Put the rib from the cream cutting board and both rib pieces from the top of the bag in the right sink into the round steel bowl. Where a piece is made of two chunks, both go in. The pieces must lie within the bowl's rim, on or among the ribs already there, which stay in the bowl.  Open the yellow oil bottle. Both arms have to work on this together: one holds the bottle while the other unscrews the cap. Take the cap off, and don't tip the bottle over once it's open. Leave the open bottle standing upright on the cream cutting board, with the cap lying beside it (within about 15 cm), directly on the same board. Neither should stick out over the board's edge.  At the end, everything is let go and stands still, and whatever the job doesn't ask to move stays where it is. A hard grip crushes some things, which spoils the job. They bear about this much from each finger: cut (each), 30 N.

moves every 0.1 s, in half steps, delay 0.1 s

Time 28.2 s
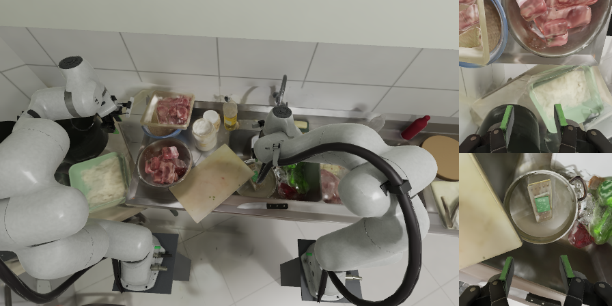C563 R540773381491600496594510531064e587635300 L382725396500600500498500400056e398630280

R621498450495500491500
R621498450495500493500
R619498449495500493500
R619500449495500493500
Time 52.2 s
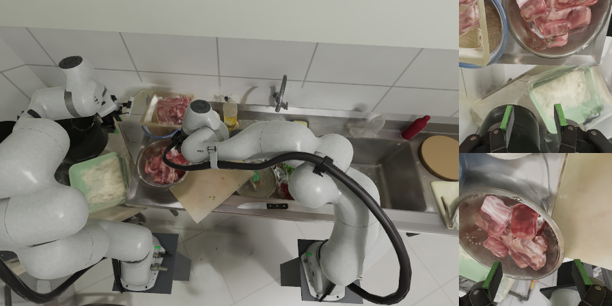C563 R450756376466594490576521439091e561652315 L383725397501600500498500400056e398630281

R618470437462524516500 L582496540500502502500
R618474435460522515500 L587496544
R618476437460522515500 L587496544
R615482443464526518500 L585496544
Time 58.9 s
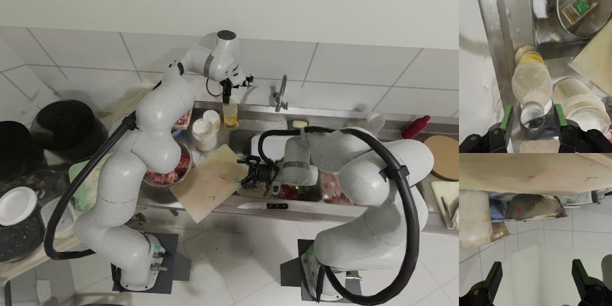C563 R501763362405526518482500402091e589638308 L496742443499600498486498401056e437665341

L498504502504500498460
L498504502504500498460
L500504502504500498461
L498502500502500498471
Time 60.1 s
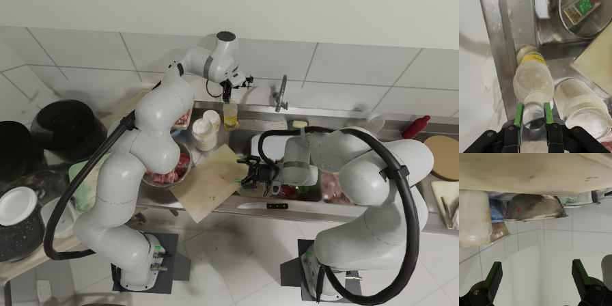C563 R501763362405526518482500402091e589638308 L496742444500600500486500401030e437664340

L498430500
L498408500
L500412498
L500426498
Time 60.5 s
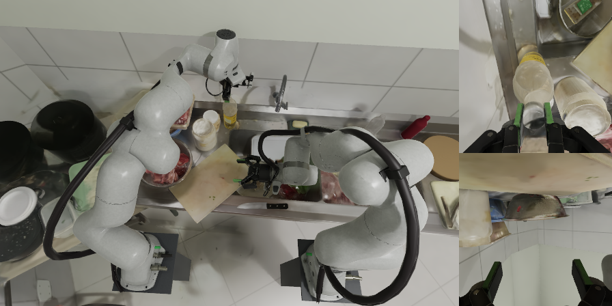C563 R501763362405526518482500402091e589638308 L495737444500600501485501401030e436663340

L500446498
L500460496
L500464496
L502466498
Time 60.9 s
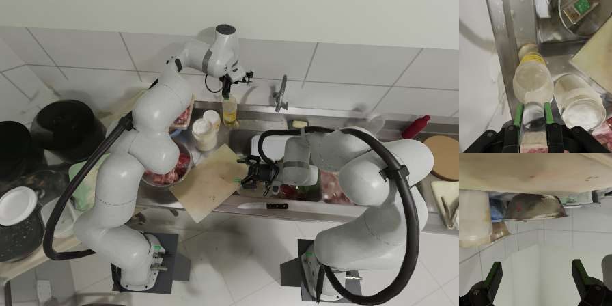C563 R501763362405526518482500402091e589638308 L495734444499600501485500401030e436663339

L504472500
L504482502
L504494502
L502504502
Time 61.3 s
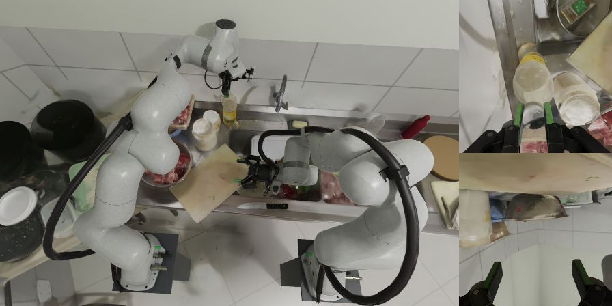C563 R501763362405526518482500402091e589638308 L495729444499600500486500401030e436663339

L502508502
L502508502
L502508502
L502506502
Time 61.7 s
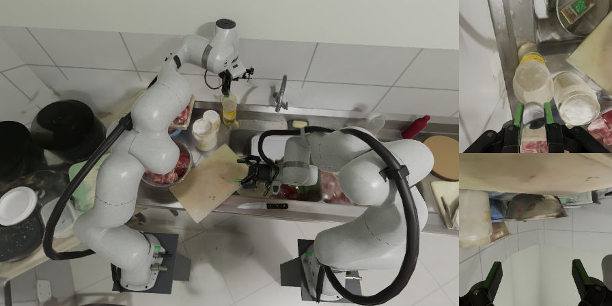C563 R501763362405526518482500402091e589638308 L495730444499600500486500401030e436663339

L504502502
hold
L504498502
L504498502
hold
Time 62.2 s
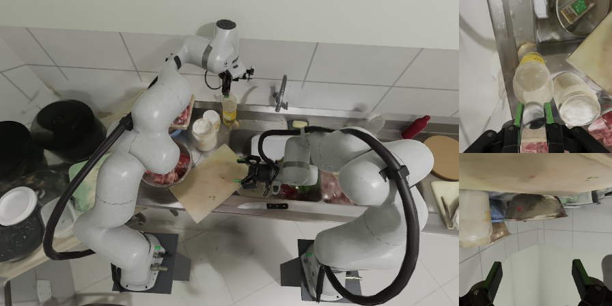C563 R501763362405526518482500402091e589638308 L495730444499600500486500401030e436663340

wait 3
L500500484
L500500466
L499500439
L494500415
L487494390
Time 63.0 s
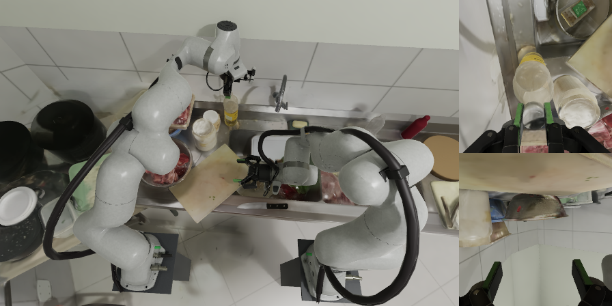C563 R501763362405526518482500402091e589638308 L498732441500600500486500401030e436660337

L480490375
L473488368
L467490367
L461494371
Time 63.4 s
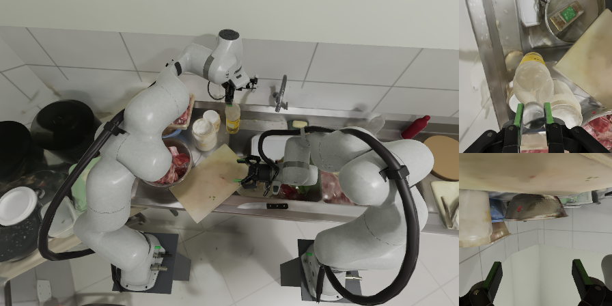C563 R501763362405526518482500402091e589638308 L499731428500600500486500401030e433651329

L456498372
L452500374
L450500375
L448498377
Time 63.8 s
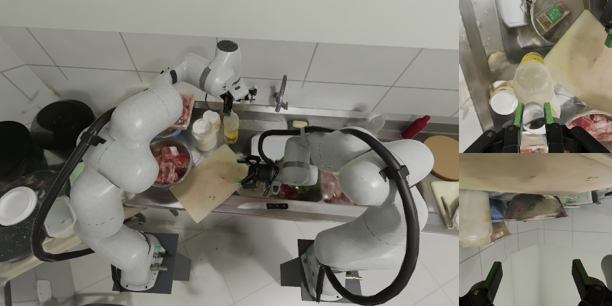C563 R501763362405526518482500402091e589638308 L496731414499600499485499401030e428642318

L446498379
L444498379
L442498378
L442498378
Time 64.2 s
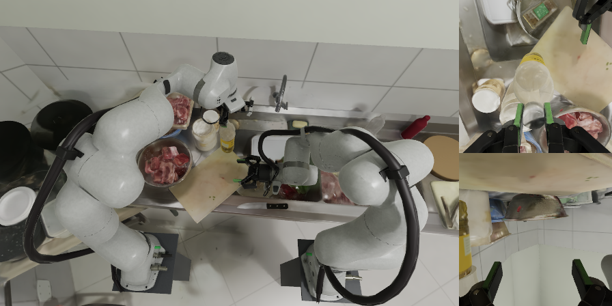C563 R501763362405526518482500402091e589638308 L492731401498600499485499401030e422636308

L442498378
L444498379
L443498381
L445498381
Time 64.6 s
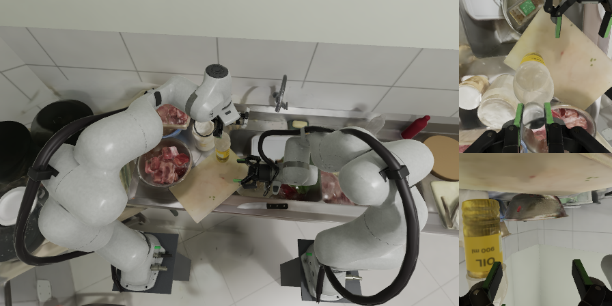C563 R501763362405526518482500402091e589638308 L487730387498600499485499401030e416632297

L445500383503498494490
L454500408503498494490
L457506417503498494490
L460510425
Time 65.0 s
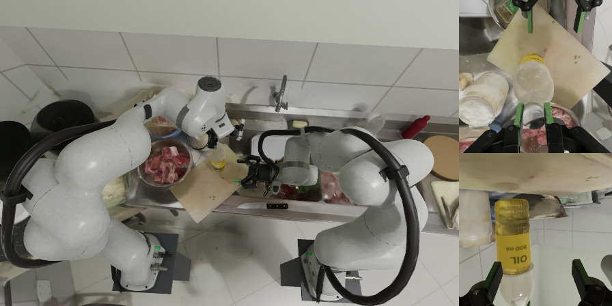C563 R501763362405526518482500402091e589638308 L482730376498600499485499401030e411630287

L466514430
L470512442
L475516453
L478520461
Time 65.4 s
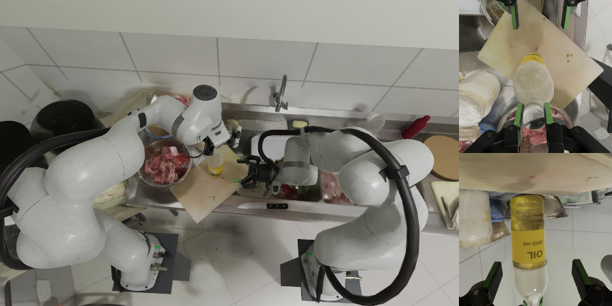C563 R501763362405526518482500402091e589638308 L480732370498600499485499401030e408630283

L482524466
L484524468
L484520468
L485518470
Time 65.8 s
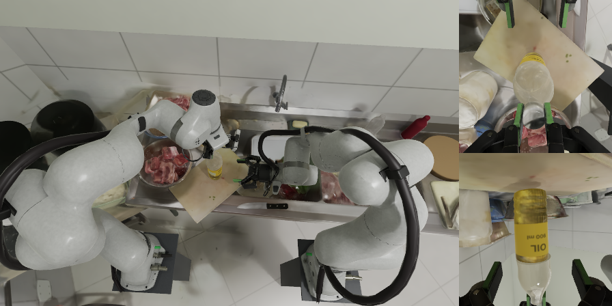C563 R501763362405526518482500402091e589638308 L479735369498600499485499401030e408630282

L487518472
L487518474
L487514476
L487510476
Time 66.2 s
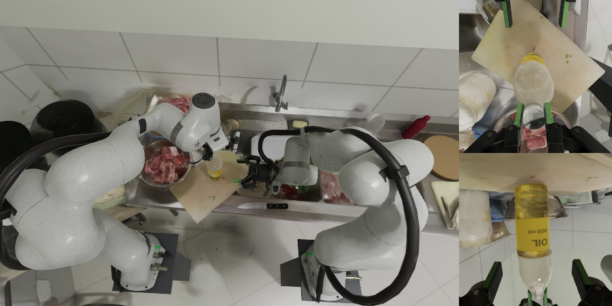C563 R501763362405526518482500402091e589638308 L479737368498600500485500401030e408630282

L489506477
L489506477
L489506477
L489506477
L487506476
L486506480
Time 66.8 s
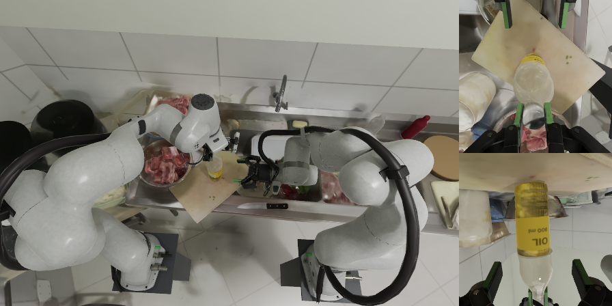C563 R501763362405526518482500402091e589638308 L479737367500600500486500401030e407630281

L490506485
L493506489
L496506496
L498506500
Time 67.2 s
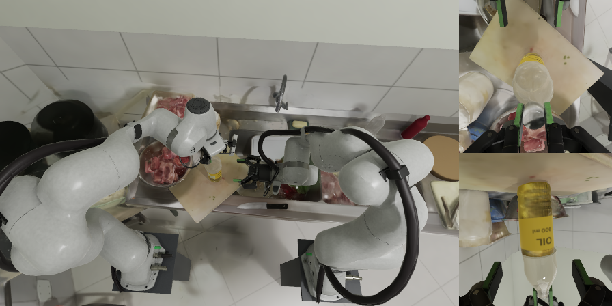C563 R501763362405526518482500402091e589638308 L477737365501600501486501401030e405630278

L498506502
L500506502
L500506500
L500506500
L500506500
L500506500
L500506500
L500506500
L500506500
L500506500
L500506500
L500506500
R479504504 L500504500
R457510507 L500506500
R432518512 L500506500
R416526514 L500506500
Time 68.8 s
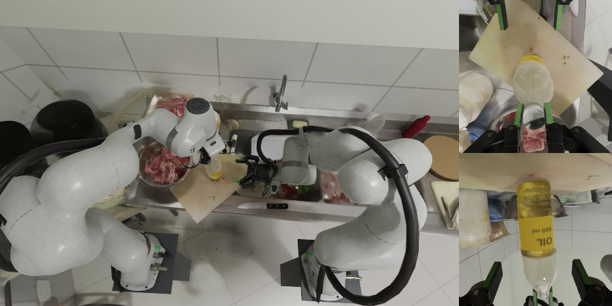C563 R497763362405526517482499402091e588640310 L477737365501600501486501401030e405630278

R408532515 L500506500
R405534517 L500506500
R411532520 L500506500
R419530521 L500506500
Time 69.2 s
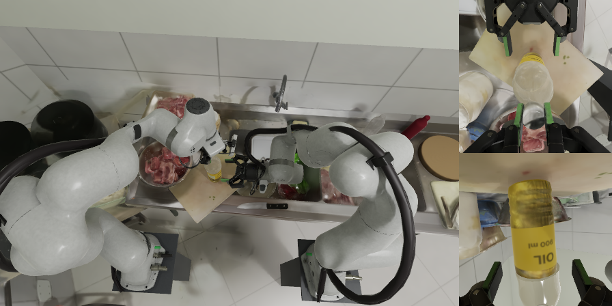C563 R484767364405526516483499401091e584644317 L477737365501600501486501401030e405630278

R435524521 L500506500
R448518518 L500506500
R466510514 L500506500
R481502510 L500506500
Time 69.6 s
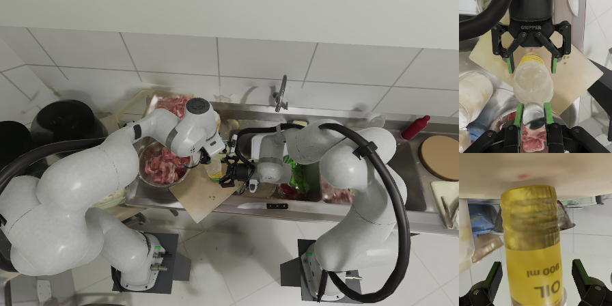C563 R476770366405526516483498401091e581649322 L477737365501600501486501401030e405630278

R491498507504504498460 L500506500
R496496504504504498460 L500506500
R498494504504504498460 L500506500
R498494502504504498460 L500506500
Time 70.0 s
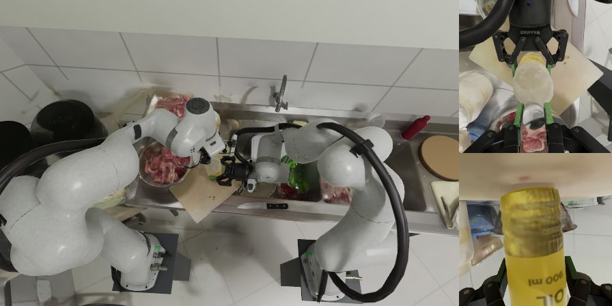C563 R475771366405526516483498402061e580650324 L477737365501600501486501401030e405630278

R496494500504502498460 L502504500
R498494502504502498460 L504504500
R498494502504502498460 L504504500
R498494502504502498460 L504504500
